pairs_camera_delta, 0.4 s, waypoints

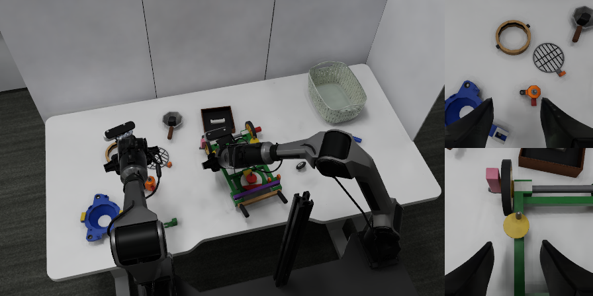R -5 33 1399, -22 5 97, 92 -31 22, 46. L -245 37 1242, -20 14 97, 91 -34 24, 46. Camera 1231, 0 -58 -81

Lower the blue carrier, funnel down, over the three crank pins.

R: position x=-1 y=-10 z=-12 rotation rx=+0.7 ry=-0.7 rz=+0.7 grip=+1 | L: position x=+0 y=+0 z=+0 grip=+1
